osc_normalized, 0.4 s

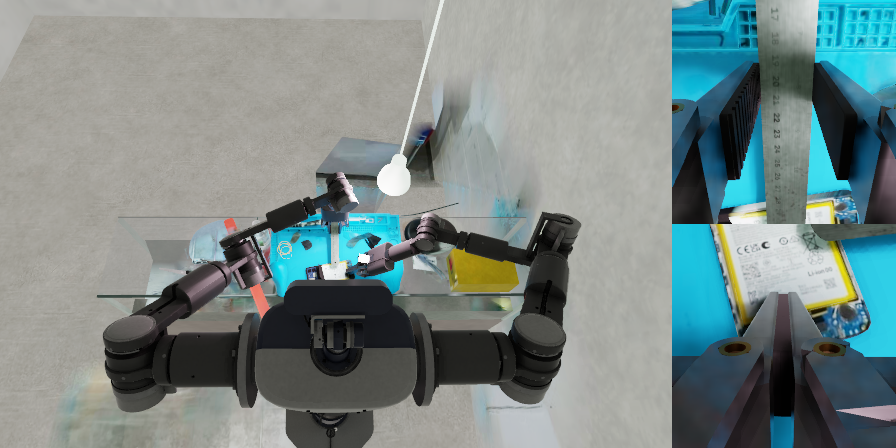R 359 -65 32, 6 58 -81, 100 -9 0, 0. L 506 -12 51, 4 -1 -100, 0 -100 1, 27. Camera -130 18 1334, 46 -2 -89, -1 -100 2

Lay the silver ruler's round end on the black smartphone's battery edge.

[0.000, 0.000, 0.000, 0.000, 0.000, 0.000, 1.00, -0.005, 0.001, -0.038, 0.015, 0.016, 0.002, 0.63]
